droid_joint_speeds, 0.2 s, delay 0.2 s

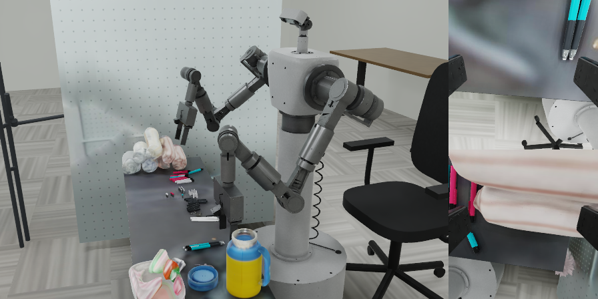R joints 132 -65 -87 -115 37 139 15, 408 -417 133, 27 4 -96, 1 -100 -4, 94. L joints -119 -88 104 -109 -14 136 -20, 472 418 84, -1 -2 -100, -2 -100 2, 94. Camera 943 1677 866, -32 -88 -34, -94 34 0

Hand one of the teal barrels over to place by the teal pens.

[0.16, -0.39, -0.76, 0.36, 0.01, 0.15, -0.05, 0.00, -0.02, 0.00, 0.00, 0.03, 0.00, -0.01, 0.00, 0.00]
